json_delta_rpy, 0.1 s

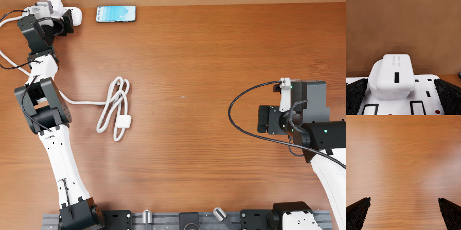R 268 -245 164, 49 -4 -87, -4 -100 2, 88. L 714 448 45, 98 -7 -20, -7 -100 1, 88. Camera 20 20 873, 33 2 -94, -1 -100 -2

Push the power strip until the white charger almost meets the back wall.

{"right": {"grip": 1.00}, "left": {"position": {"x": -8.7, "y": -0.8, "z": 6.5}, "rotation": {"roll": -0.1, "pitch": 0.2, "yaw": 0.1}, "grip": 1.00}}
